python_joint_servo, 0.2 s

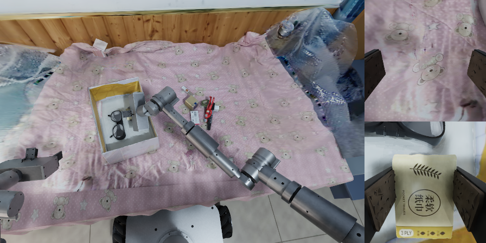R joints 164 -120 -91 -36 12 63 -58, 562 174 56, 37 37 -85, 89 10 44, 47. L joints 95 112 -87 -136 7 95 -12, 360 456 141, 54 3 -84, 3 -100 -1, 78. Camera 153 27 872, 40 -9 -91, -7 -100 6
right.servo_j([2.859, -2.096, -1.580, -0.621, 0.205, 1.108, -1.011])
right.gripper.move(0.047)
left.servo_j([1.649, 1.958, -1.525, -2.369, 0.124, 1.654, -0.210])
left.gripper.move(0.078)

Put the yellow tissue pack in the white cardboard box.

right.servo_j([2.858, -2.096, -1.576, -0.593, 0.217, 1.086, -1.028])
right.gripper.move(0.042)
